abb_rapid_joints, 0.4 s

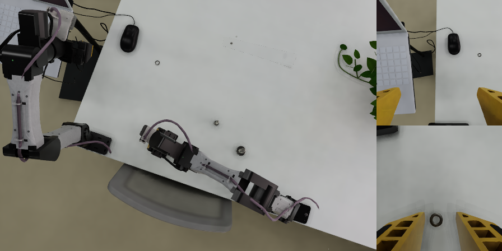R joints 81 126 88 -14 0 0, 84 144 34, 9 60 -80, 99 -15 -1, 37. L joints 13 76 99 -84 6 11, 273 443 315, 49 0 -87, 1 -100 0, 94. Camera 72 8 1246, 8 3 -100, 32 -95 0
T_ROB_R: MoveAbsJ [81.0,126.4,87.5,-14.1,0.1,-0.3], vmax, fine, tool0;
T_ROB_R: g_MoveTo 36.8;
T_ROB_L: MoveAbsJ [12.6,76.4,98.6,-83.8,6.3,10.8], vmax, fine, tool0;
T_ROB_L: g_MoveTo 94.0;

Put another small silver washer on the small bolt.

T_ROB_R: MoveAbsJ [81.5,127.1,87.5,-14.0,0.1,-0.1], vmax, fine, tool0;
